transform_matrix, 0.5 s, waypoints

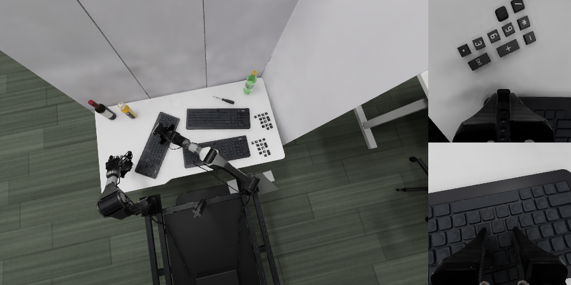R 427 166 25, 42 45 -79, 74 -67 1, 30. L 246 388 61, 7 5 -100, 90 -44 4, 14. Camera 49 -102 1230, 20 -4 -98, -19 -98 0
right matrix: 0.525 0.743 0.415 0.427 0.592 -0.669 0.450 0.166 0.612 0.010 -0.791 0.025; gripper: 0.030
left matrix: 0.434 0.898 0.071 0.246 0.897 -0.438 0.051 0.388 0.077 0.041 -0.996 0.061; gripper: 0.014

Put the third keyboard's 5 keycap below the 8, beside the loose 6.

right matrix: 0.529 0.746 0.405 0.421 0.596 -0.666 0.449 0.167 0.604 0.004 -0.797 0.012; gripper: 0.031
left matrix: 0.180 0.984 0.011 0.268 0.983 -0.180 0.037 0.460 0.038 0.004 -0.999 0.054; gripper: 0.009
